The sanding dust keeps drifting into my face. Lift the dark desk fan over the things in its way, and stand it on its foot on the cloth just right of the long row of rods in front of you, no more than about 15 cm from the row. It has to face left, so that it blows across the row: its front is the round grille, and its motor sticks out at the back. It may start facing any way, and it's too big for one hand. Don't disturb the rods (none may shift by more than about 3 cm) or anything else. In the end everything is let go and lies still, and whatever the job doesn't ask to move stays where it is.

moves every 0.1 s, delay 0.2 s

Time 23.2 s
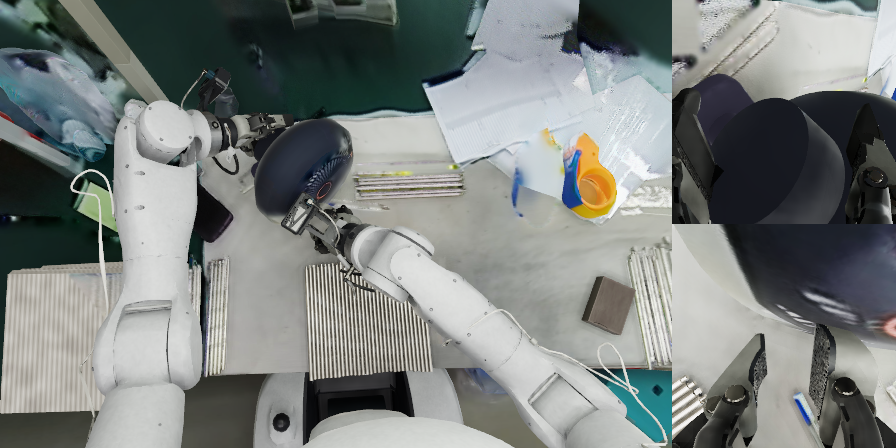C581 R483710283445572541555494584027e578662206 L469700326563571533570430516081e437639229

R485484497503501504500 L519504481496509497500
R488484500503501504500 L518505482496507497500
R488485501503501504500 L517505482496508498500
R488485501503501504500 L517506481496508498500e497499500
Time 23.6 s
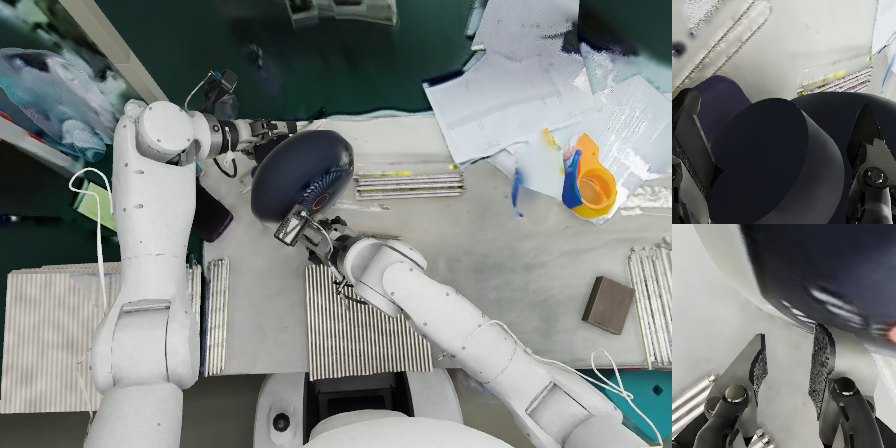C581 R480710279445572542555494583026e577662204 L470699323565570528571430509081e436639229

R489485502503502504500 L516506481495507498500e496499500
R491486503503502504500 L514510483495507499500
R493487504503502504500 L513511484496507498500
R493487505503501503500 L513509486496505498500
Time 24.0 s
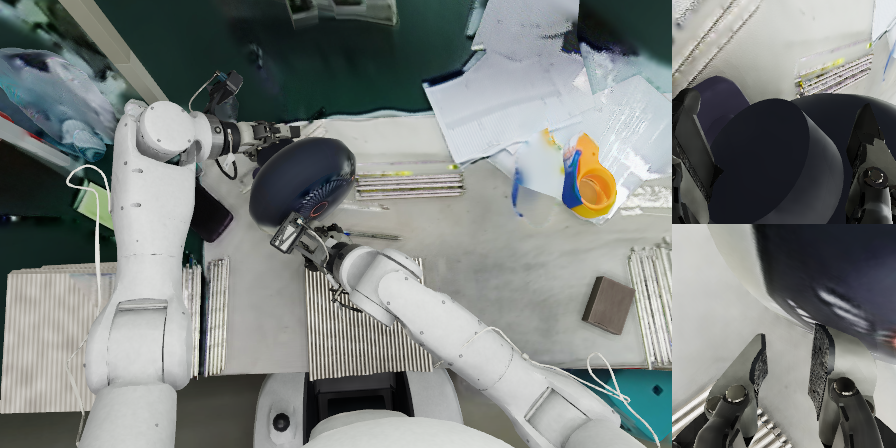C581 R479711276445572542556495583026e577663202 L472700321567570524571430505081e435638230

R494488506503501503500 L513506488496504499500
R495487508503501503500 L512505488496503499500
R495487508503501503500 L512505488497503499500
R495487508503501503500 L512505488497503498500
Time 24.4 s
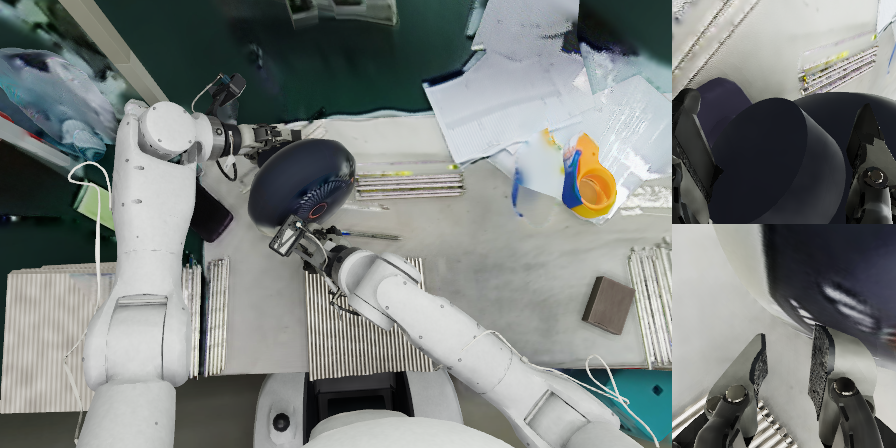C581 R478710275445572543556495582026e577663201 L472701320567570522571430505081e435637230

R495487508503501503500 L511505488496503498500
R495487509503501503500 L511505489496503498500
R496487509503501503500 L511504489497503498500
R496487509502501503500 L511504489497503498500
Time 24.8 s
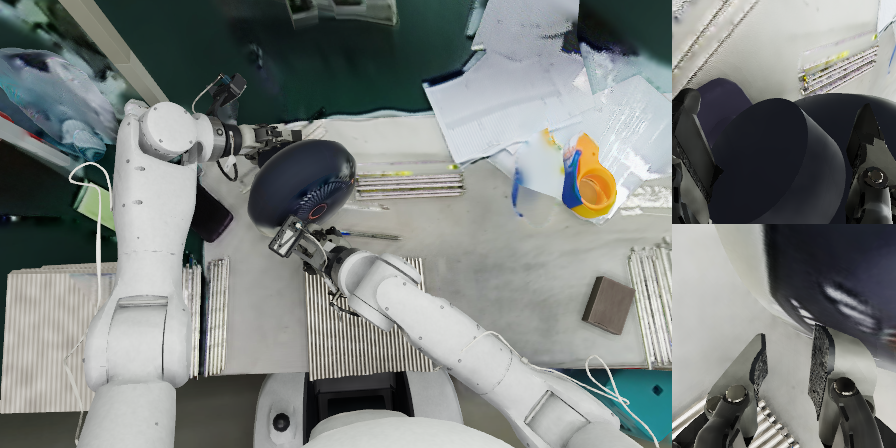C581 R478711275444571542556495582026e577663201 L472701320568570522571430505081e435637230

R496487509502501503500 L511505489497503498500
R496487510503501502500 L511505489497503498500
R496487510503501502500 L510505489497503499500
R496487510503501502500 L510505490496503499500
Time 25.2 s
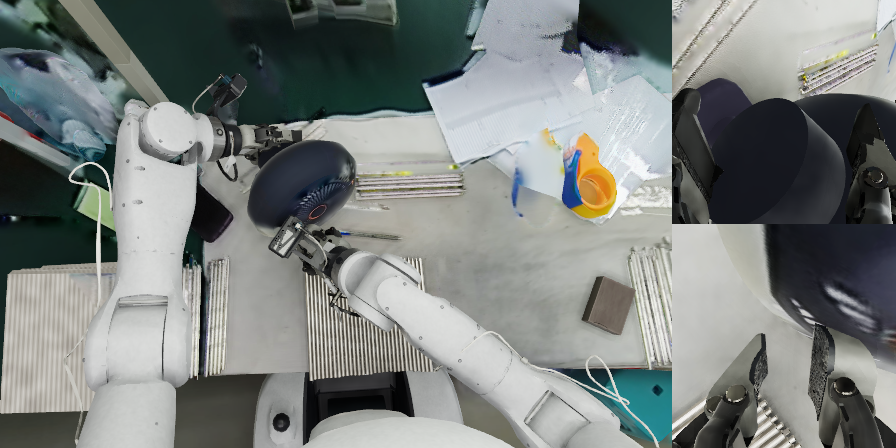C581 R478711274444572542556495583026e577663201 L472701320568570522571430504081e435637230

R496487510503502503500 L510505490496503499500
R496487510503502503500 L510504489497503499500
R496487510503501503500 L511504489497503499500
R496487510503501503500 L510505489497503498500
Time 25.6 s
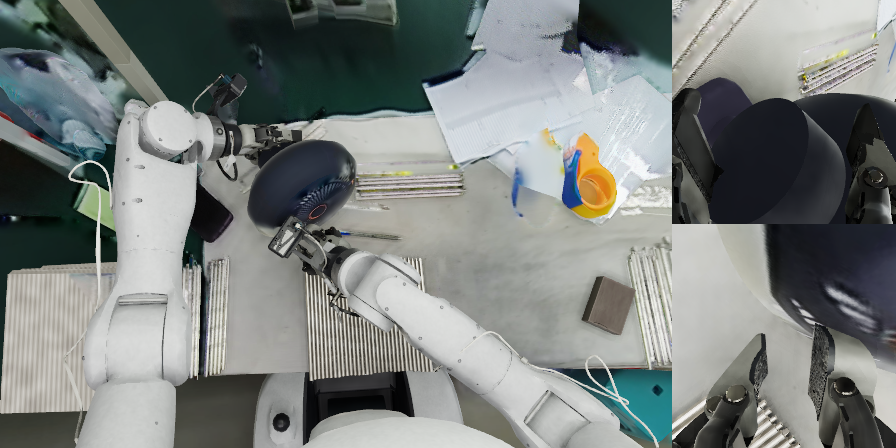C581 R478711275444572542556495582026e577663201 L473701320568570522571430504081e435637231

R496487510503501502500 L510505489497503498500
R496487510503501502500 L510505489497502498500
R496487510503501503500 L510505489497502498500
R496487510503501503500 L510505489496502498500
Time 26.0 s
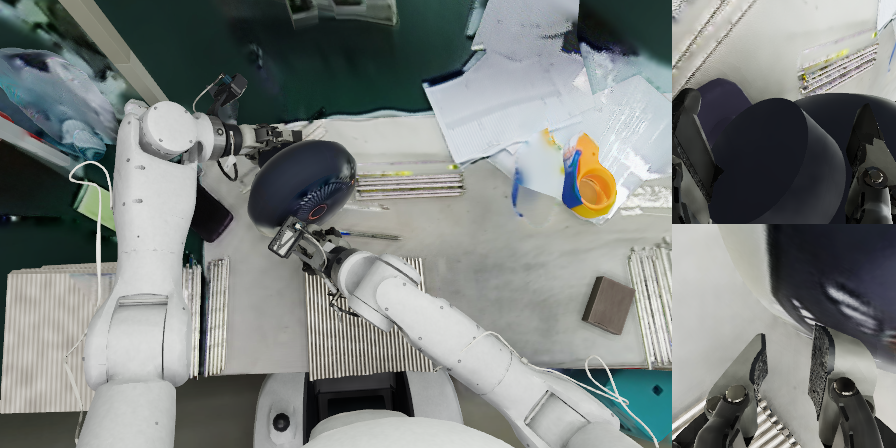C581 R478711274444572542556495583026e577663201 L473701320568570522571430504081e435637231

R497487510503501503500 L510505490496502499500
R497487510503502503500 L510505490497503499500
R496487510502502503500 L510504489497503498500
R496487510502501502500 L510505489497503498500
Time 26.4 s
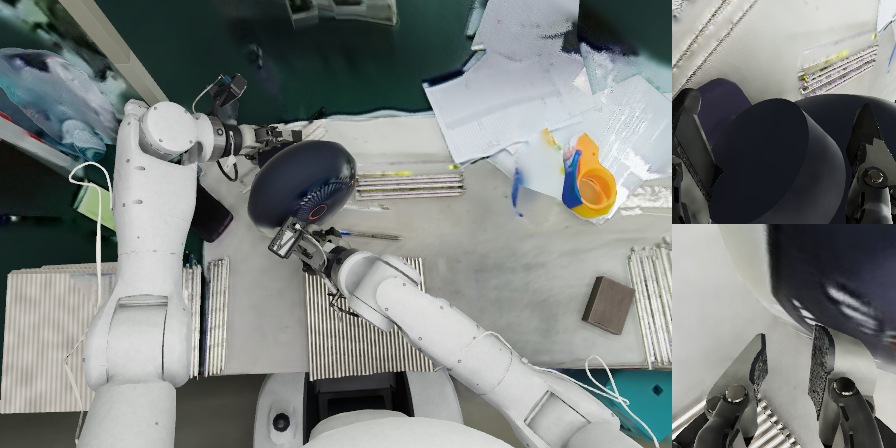C581 R478711274444571542556495583026e577663201 L472701320568570522571430505080e435637230

R496487510503501502500 L510505490497503499500
R496487511503501503500 L510505490497502499500
R496487511503501503500 L510505490497502499500
R497487511503502503500 L510505490497503498500
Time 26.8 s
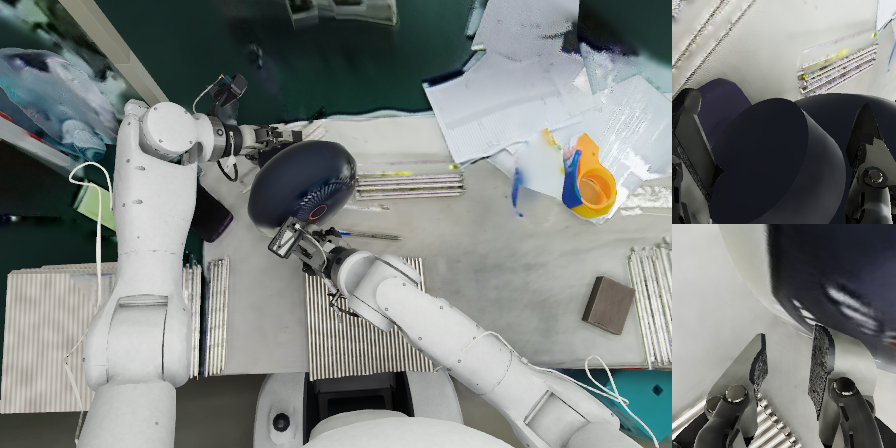C581 R478711274444572542556495583026e577663201 L473701320568570522571430504080e435637230

R497487511503502503500 L510505490497503498500
R497487511503502503500 L510505490496502499500
R497488511503501503500 L510505490496502499500
R497488510503501502500 L510505489497503499500
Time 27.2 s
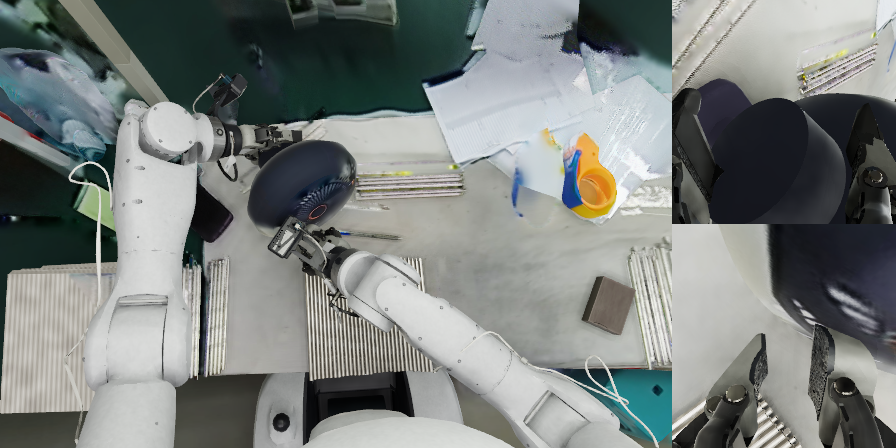C581 R478710274444572542556495583026e577663201 L472701320568570522571430505080e435637230

R497488510503501502500 L510504489497503499500
R502494502503502502500 L503501498497503499500
R506501494503502503500 L496497506497503498500
R510501492503500503500 L492490506499503501500
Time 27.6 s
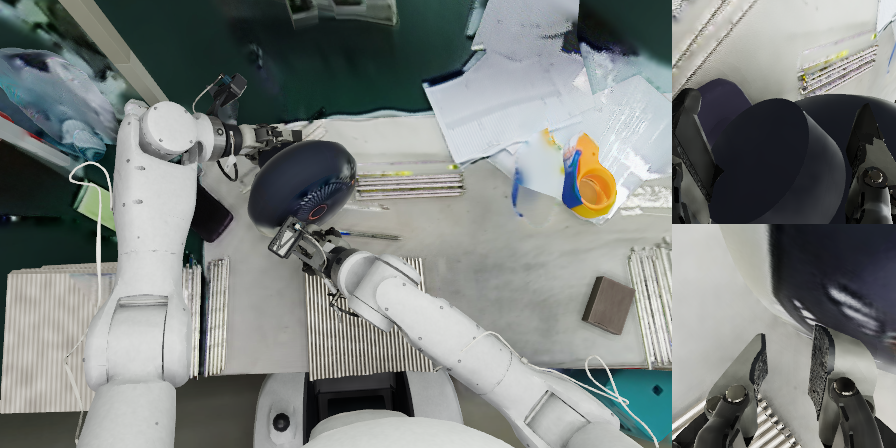C581 R478710275444571544557494582026e578663200 L473701320568570521571429505080e435636232

R514502491502498501500 L489482506502503503500
R517498495506496502500 L486477502506507506500
R520496497509495503500 L482474499508509509500
R522498499510495502500 L481474496510511511500
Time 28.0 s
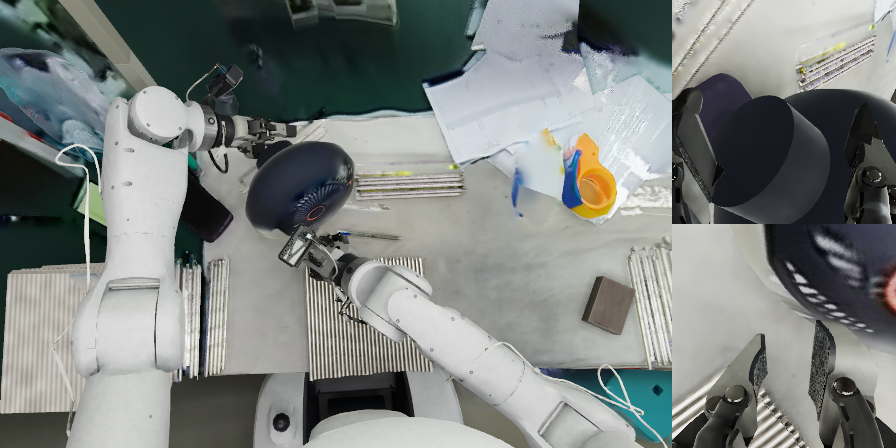C581 R482709272440565547555491583026e584662197 L469695321567572517573432499079e433632234

R519498501511495503500 L481477492511512512500e474505484
R517498503512495503516 L482480488512512512507e469504481
R517500504511494502516 L482483485512512512507
R515500506511494502525 L485485483511512511511
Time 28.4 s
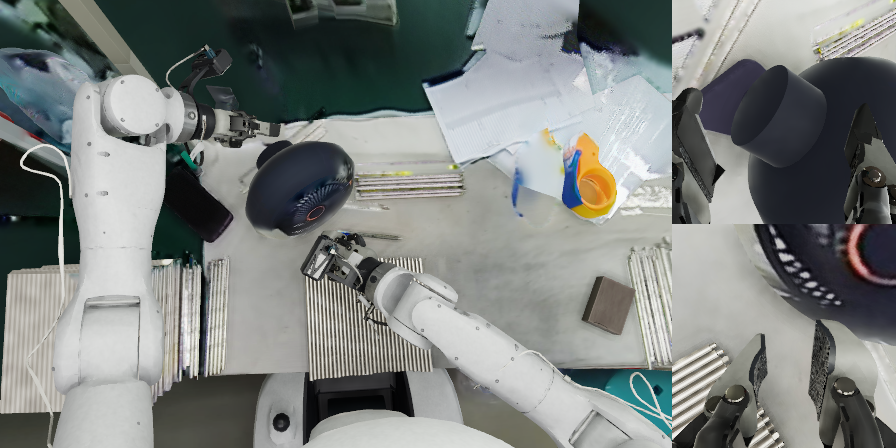C581 R489707273433553552549479585032e594660195 L460685319558579519581446477080e425634229

R514500509512495501517 L485486483512511510508
R513498512512495501527 L486489481512511510512e464495475
R512498513511495501519 L487491480512510510509e461490473
R512498515511495500528 L487494478513510511513
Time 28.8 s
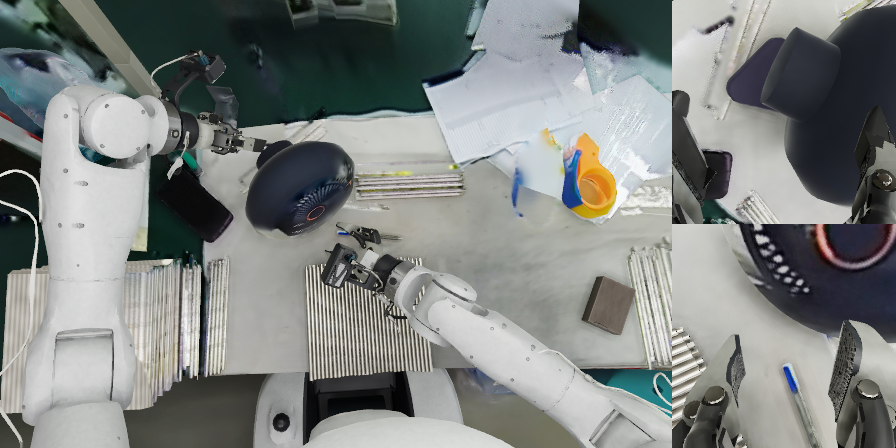C581 R494706277427541554543466584062e600658196 L455678313550583525582463456094e414635220

R511497516512494500519 L491496477513510510509
R511496517512495499525 L492499477513509509511
R512497518512495499516 L492499478514508509507e473490466
R510495519512495499521 L494503477513508509509e475488465
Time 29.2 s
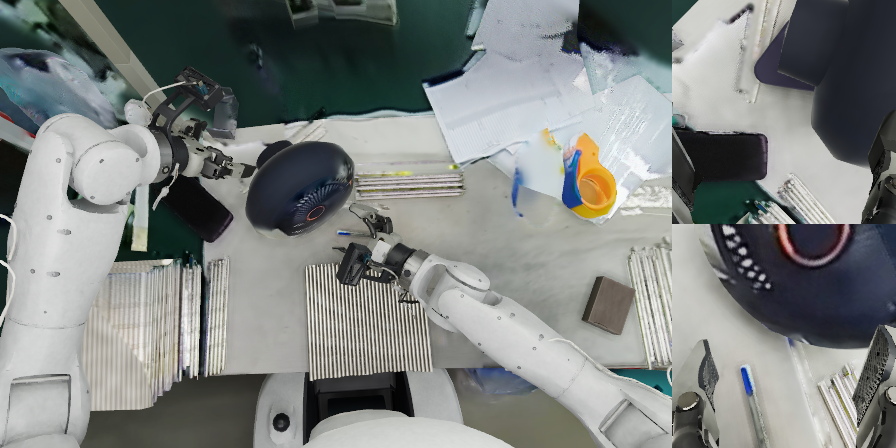C581 R498704283423532555536452580095e603656200 L450676305542583535579486440109e402633208

R511496520511495498513 L496506476513508509506
R509495520511495498513 L499509476514507509506
R509496521511495497507 L499510477514506509500
R508495521511494496500 L503512477514505509500
